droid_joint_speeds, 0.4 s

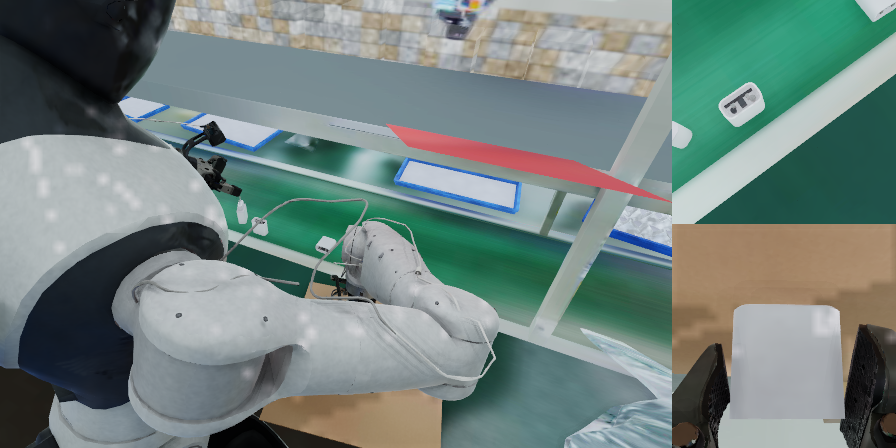R joints -14 -61 -10 -86 -8 27 87, 313 -150 60, -29 -15 -94, 56 -83 -4, 50. L joints 109 -80 -123 -134 50 -28 -60, 359 346 245, 80 -22 -56, -26 -97 1, 120. Camera -59 -474 821, 54 55 -64, 72 -70 0

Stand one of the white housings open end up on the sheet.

[0.04, -0.31, -0.41, 0.42, 0.33, -0.20, 0.00, 0.70, 0.00, 0.00, 0.00, 0.00, 0.00, 0.00, 0.00, 0.00]
